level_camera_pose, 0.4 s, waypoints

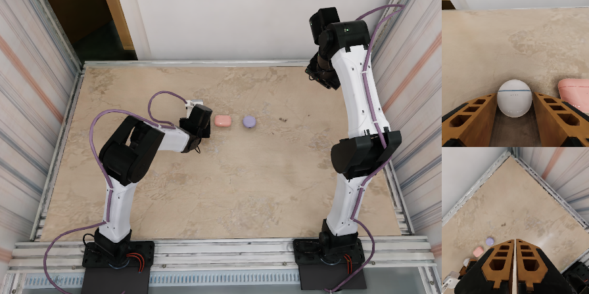R 299 663 593, 26 91 33, 72 4 -69, 0. L -86 936 635, -2 66 75, 100 0 2, 49. Camera 950, 0 87 50, 100 -1 0
R575666398526591533572504431000 L478734409498566575600500502049

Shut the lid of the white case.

R575666396527592529571501430000 L479735408499567574600501501013
